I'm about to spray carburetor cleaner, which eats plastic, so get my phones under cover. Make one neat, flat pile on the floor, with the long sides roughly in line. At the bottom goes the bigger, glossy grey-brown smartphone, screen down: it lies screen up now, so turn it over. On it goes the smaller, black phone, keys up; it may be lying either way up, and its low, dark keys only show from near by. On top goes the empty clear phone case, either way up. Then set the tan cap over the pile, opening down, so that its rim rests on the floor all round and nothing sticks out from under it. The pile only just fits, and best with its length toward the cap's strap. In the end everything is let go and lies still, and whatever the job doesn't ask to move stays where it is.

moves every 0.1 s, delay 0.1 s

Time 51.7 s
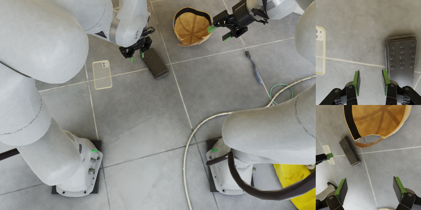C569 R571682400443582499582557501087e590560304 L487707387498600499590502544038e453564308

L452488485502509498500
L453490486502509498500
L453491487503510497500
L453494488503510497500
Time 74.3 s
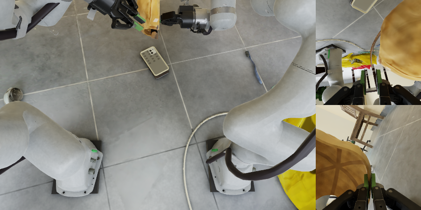C569 R506684422400500498499590543006e605596349 L497648382573567489529484594022e424557282

R501498500 L500501502
R501497499 L500501502
R501498498 L500501502
R501499498 L501501502
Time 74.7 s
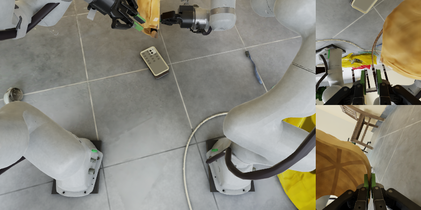C569 R506684423400499499499590543006e606597350 L497649382573567489529484594022e424557282

R501500497
R501500497
R501500497
R501500497
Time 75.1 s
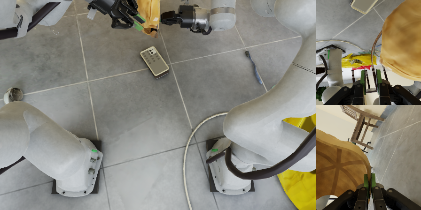C569 R506684424400499499499590543006e606597350 L497649383573567489529484594022e425557283

R501500497
R501500497
R501500497
R501500497 L505505498
R501500497 L510510497
R501500497 L514516497500501500500
R500500497 L516520497501502501500
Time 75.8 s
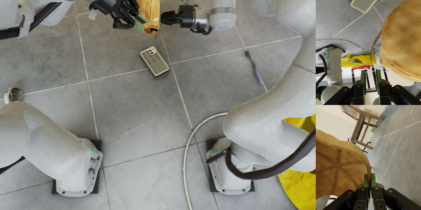C569 R506684423400499499499590543006e606597350 L498649383573567488529485594022e426557283

R501500498 L514519498
L511516499
L509513500
L509511500
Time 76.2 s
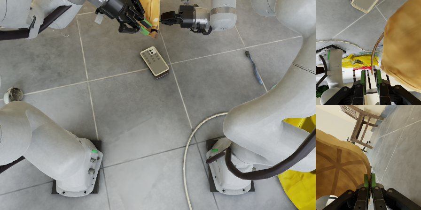C569 R506684423400500499499590543006e606596349 L502654382573567486531486594022e428557286

L508510500
L507510499
L505508500503500500490
L504507500503500500490
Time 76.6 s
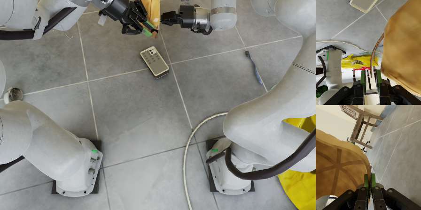C569 R506684423400500499500590543006e606596349 L505656382573567486531486594022e430557288

L504507500503500500490
L505508499
L506509499
L506510499
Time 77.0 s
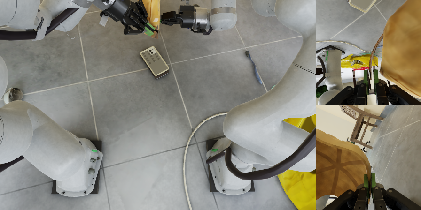C569 R506684423400500499500590543006e606596349 L506656382573567486531485594012e430557288

L506510498
L505509498
L503508499
L502507499
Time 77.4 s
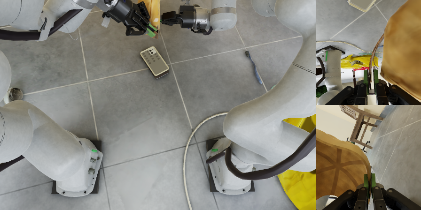C569 R506684423400500499500590543006e606596349 L507658382573567486531486594012e431557289

R498499500 L501506500
R498499500 L501506500
R498499500 L501506500
R498499500 L501505500
R497499499 L500504500
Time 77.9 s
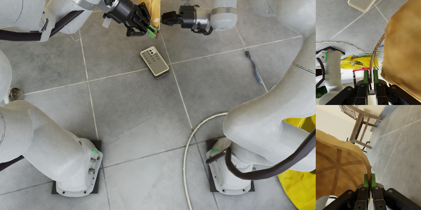C569 R507684423400500499500590543006e606596349 L508659382573567487532485594012e431557289

R497498499 L499501501
R497498499 L498500501
R497498499 L497499502
R497498499 L498498501
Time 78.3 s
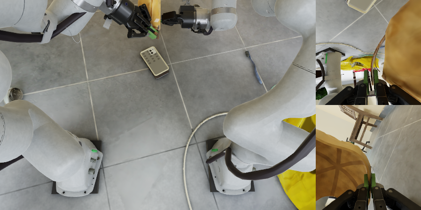C569 R507684423400500499500590543006e606596349 L508660381572568487532484593012e431557289

R498499499 L498498501
R498499499 L498498501
R498499499 L498498501
R498499499 L498498501
R499499499 L498498501
R499499499 L498498501
L498498501
L498498502
L498498502
L498498502
L498498502
L498498502
L498498502500499500488
L498498502500499500488
L498498502500499500489
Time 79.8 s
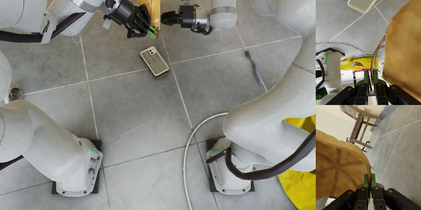C569 R506684423400500499500590543006e605596349 L508660381573568487532484593008e431557289

L499498501500499500495
L499498501500499500495
L499498501500499500495
L499498501
L499498501
L499498501
L499498501
L499498501
L499498501
R501501500500501500536 L499498501
R501501500500501500536 L499498501
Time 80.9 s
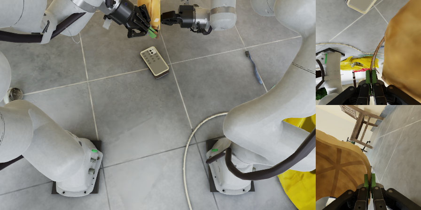C569 R506684423400500499499590543006e605596349 L508660381573568487531484594005e431557289

R501501500500500500536 L499498501
R502503502500501499525 L501497497
R505504504500502498513 L502497494
R505504504 L502497494
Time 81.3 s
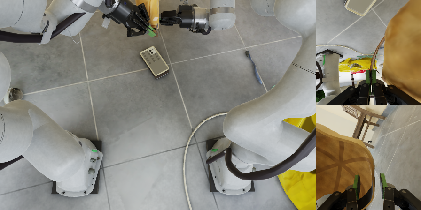C569 R505683422400499498498590543042e605596349 L507660383572568490530483594005e431557289

R504504504 L502497494
R503504502 L501497495
R501502501 L501497496
L500497497
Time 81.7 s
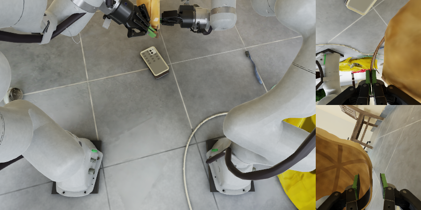C569 R506684423400500499499591542042e606596349 L508660382572568489530483594005e431557289

L499497498
L499498499
L499498500
R505499500
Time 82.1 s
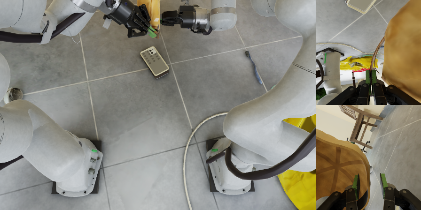C569 R506684423400500499500591542042e606596349 L508659382573568488531484594005e431557289

R511499500
R524499500
R535499499
R543498496 L484501501501501501495
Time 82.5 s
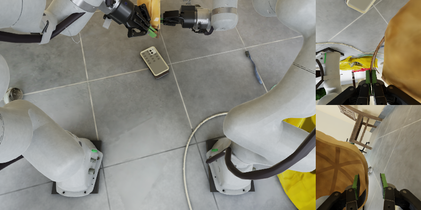C569 R509684424400500501501591542042e607596349 L508659382573568488531484594005e431557289

R547497492 L470501503502502502495
R548496487499498495500 L463504504506507506495
R548495483496499490500 L462506504511511509495
R540493481495499488500 L471506502511512509495
